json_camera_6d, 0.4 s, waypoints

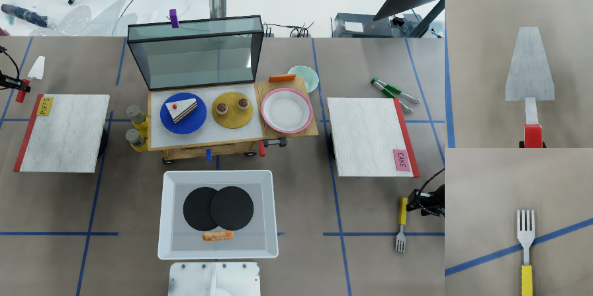R 580 183 722, -4 47 88, -95 -30 12, 40. L -712 -215 872, 6 7 100, 98 20 -7, 17. Camera 811, 0 -35 -94
{"right": {"position": [0.580, 0.183, 0.722], "rotation": [-0.324, 0.827, -0.459, -0.945, -0.303, 0.120], "gripper": 0.040}, "left": {"position": [-0.712, -0.215, 0.872], "rotation": [0.204, -0.977, 0.055, 0.977, 0.200, -0.071], "gripper": 0.017}}

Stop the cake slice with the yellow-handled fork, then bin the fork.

{"right": {"position": [0.580, 0.202, 0.773], "rotation": [-0.310, 0.831, -0.461, -0.950, -0.290, 0.116], "gripper": 0.041}, "left": {"position": [-0.712, -0.215, 0.872], "rotation": [0.204, -0.977, 0.055, 0.977, 0.200, -0.071], "gripper": 0.000}}
